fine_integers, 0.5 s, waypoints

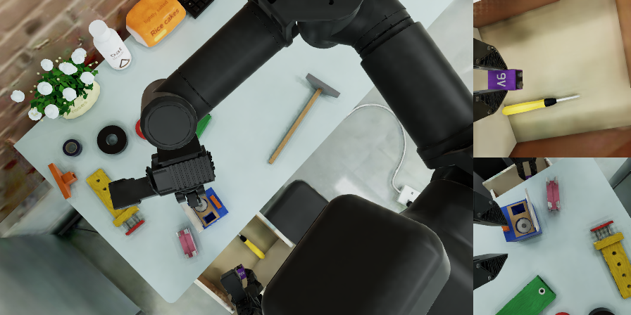R 322 37 197, 1 6 -100, 86 -50 -2, 37. L 66 133 -192, 32 -21 -93, -28 -95 11, 26. Camera 199 22 998, 11 -12 -99, -73 -69 0
32215,3674,19714,-26821,-15426,-616,3747,6579,13313,-19152,29054,-3861,5216,2637

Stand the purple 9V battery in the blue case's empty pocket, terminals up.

37300,1977,24549,-28379,-12425,-3,3716,7115,14606,-11939,26404,-6538,7369,0
